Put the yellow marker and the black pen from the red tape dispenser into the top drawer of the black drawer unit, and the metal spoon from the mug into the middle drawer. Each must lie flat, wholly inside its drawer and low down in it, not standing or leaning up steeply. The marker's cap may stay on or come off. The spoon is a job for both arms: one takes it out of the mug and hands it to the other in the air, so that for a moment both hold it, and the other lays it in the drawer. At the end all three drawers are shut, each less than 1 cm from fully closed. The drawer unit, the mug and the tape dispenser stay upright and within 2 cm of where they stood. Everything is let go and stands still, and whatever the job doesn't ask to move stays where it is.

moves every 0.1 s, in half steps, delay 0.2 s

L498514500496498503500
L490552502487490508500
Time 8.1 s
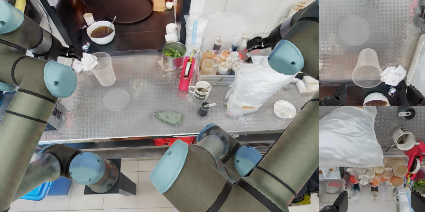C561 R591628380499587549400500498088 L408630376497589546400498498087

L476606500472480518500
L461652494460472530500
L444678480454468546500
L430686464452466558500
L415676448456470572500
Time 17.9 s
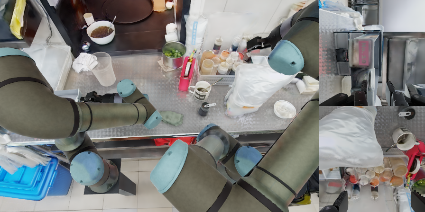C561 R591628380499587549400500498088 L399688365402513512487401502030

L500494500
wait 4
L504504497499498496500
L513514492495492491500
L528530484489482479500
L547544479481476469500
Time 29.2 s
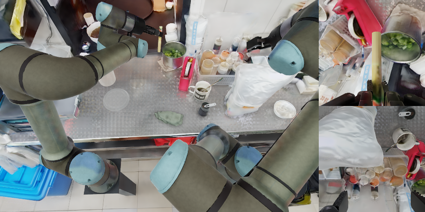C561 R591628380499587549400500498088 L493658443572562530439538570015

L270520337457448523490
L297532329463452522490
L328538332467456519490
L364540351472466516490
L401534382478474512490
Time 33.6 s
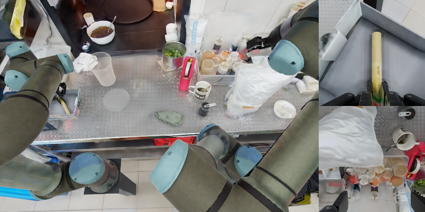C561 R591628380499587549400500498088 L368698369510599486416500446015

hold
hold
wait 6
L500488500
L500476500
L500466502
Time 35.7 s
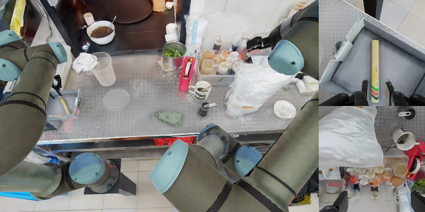C561 R591628380499587549400500498088 L368684370510598485416500446028

L500466502
L500476502
L500488502
hold
hold
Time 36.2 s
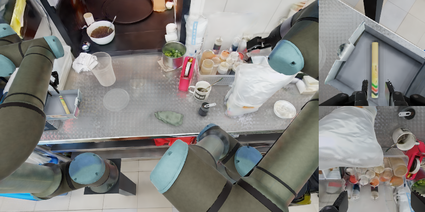C561 R591628380499587549400500498088 L368679370510598485416500446028

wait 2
L504500516502502502500
L521502559507510503500
L551504622515522506500
L593506682525534506500
L642504725533544507500
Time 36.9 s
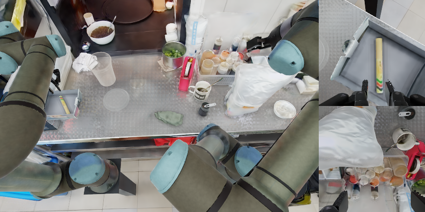C561 R591628380499587549400500498088 L371678376508599488414501449028

L699504751539550504500
L645504664525534502500
L684504658528538500500
L749500668534546499500
L725500645530540497500
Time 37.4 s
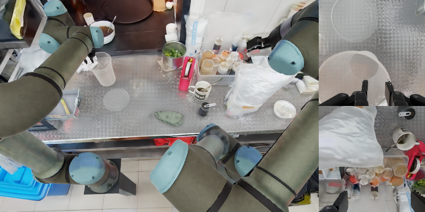C561 R591628380499587549400500498088 L403679421504599510402506479028

L748500613530538495500
L800498595535544491500
L769498580529538491500
L764498542524536488500
L788496514526538486500
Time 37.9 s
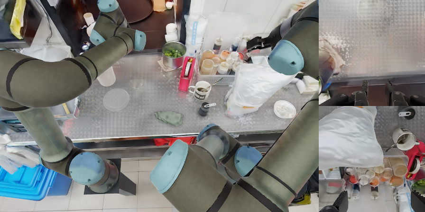C561 R591628380499587549400500498088 L457678450514594531401511512028

L754498507522534488500
L720500484521528489500
L706500470519526489500
L740498455520532485500
L644500465511520490500
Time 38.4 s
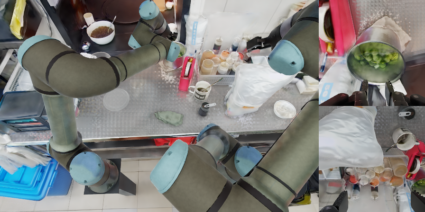C561 R591628380499587549400500498088 L518677453534584543410515542028

L562502482503508495500
L516504496
hold
hold
hold
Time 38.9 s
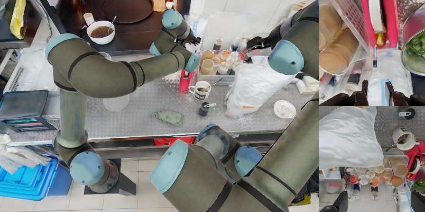C561 R591628380499587549400500498088 L544677448544579544417517553028

hold
hold
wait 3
L503512504500500500489
L507522505500502502489
L509530507498502502490
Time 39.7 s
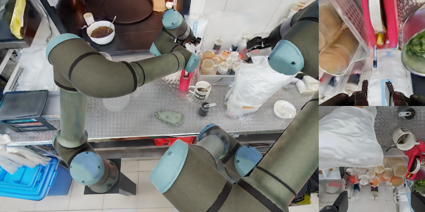C561 R591628380499587549400500498088 L544677448543579544417517552028

L509528507
L509530507
L509530507498502500500
L511530506
L511528506
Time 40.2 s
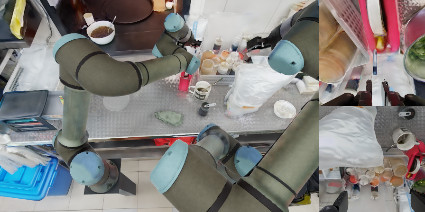C561 R591628380499587549400500498088 L546684449543580543417516553017

L509530507
L509524507498502500500
L509526507
L509526507
L505522505
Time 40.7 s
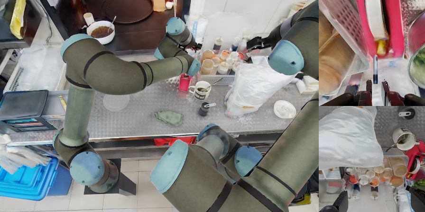C561 R591628380499587549400500498088 L548690451543580541417517554017

L507514505
L507514507
L509516509
L509516509
L509516509
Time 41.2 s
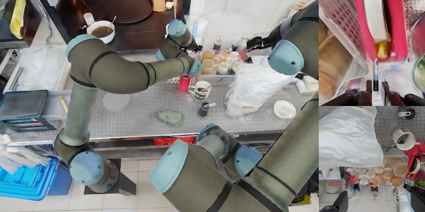C561 R591628380499587549400500498088 L550695452543581541418517554017

L509516507
L505510505
L502504502
L500500500498500500483
L500500500498500500483
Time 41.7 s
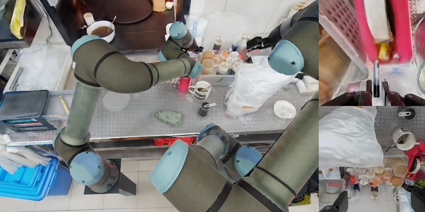C561 R591628380499587549400500498088 L551698453543581541418517554017

L500500500498500500484
L498500500500500500491
L500500500500500500491
L500500500500500500491
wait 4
L498490498508500497491
L495480497515500492491
L493470495521498489491
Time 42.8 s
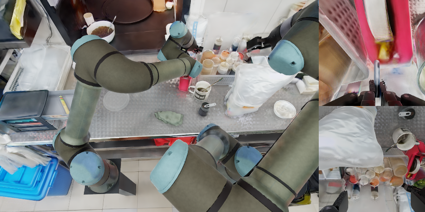C561 R591628380499587549400500498088 L551698454543581540418517554009

L493464495522498488491
L493464495522496488491
L495474495515498492491
L497474494515498492491
L495470495517498491491
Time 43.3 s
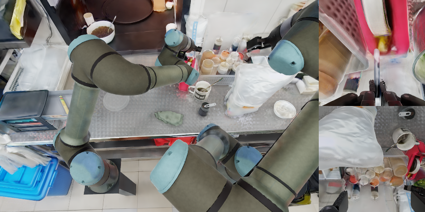C561 R591628380499587549400500498088 L550692453548570553418515555009

L495470495517498491491
L495470495511498494491
L497468494508500497491
L497464494508500497491
L497470494506500497491
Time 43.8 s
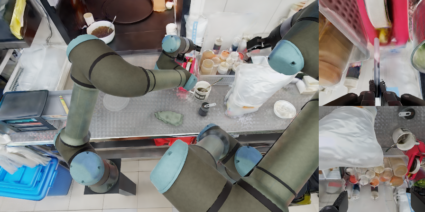C561 R591628380499587549400500498088 L549687452551561560418514555009

L497470494506500497491
L497468494506500497491
L499464494506500497491
L499466494506498497491
L499466492
